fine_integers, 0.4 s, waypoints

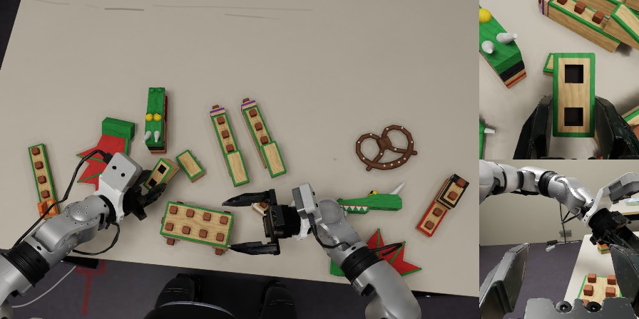R 222 -6 172, -19 96 23, 96 23 -16, 68. L 306 145 87, 61 -51 -60, -58 -81 10, 31. Camera 99 -30 919, 30 3 -95, 9 -100 0
22205,-585,17216,-9835,-10163,-10174,6825,30571,14472,8715,24272,-7101,11544,3124

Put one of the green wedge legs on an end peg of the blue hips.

25100,688,18716,-9772,-8302,-9397,4567,26957,10121,18715,19733,-9375,9167,0
